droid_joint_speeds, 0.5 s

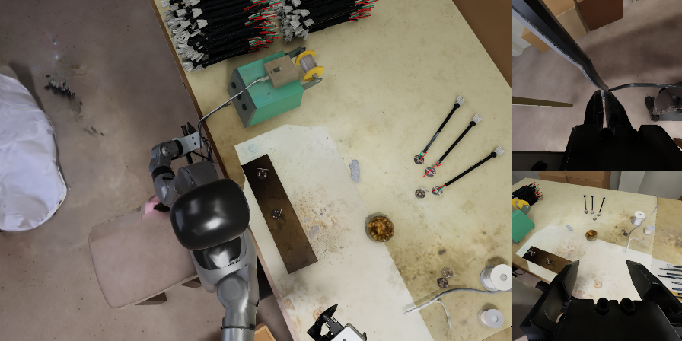R joints 66 -79 -127 -13 76 83 58, 169 -273 258, 73 33 -59, 39 -92 -3, 71. L joints 18 9 71 38 22 -42 -52, 43 370 -157, 74 19 -64, -5 -94 -34, 4. Camera 14 -166 1153, 11 27 -96, 93 -38 0

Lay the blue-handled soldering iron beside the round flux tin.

[-0.59, 0.08, 1.21, 0.17, 0.10, -1.20, 0.51, 0.32, 0.52, -0.14, 0.13, -0.96, -0.78, 0.54, -0.79, 1.00]
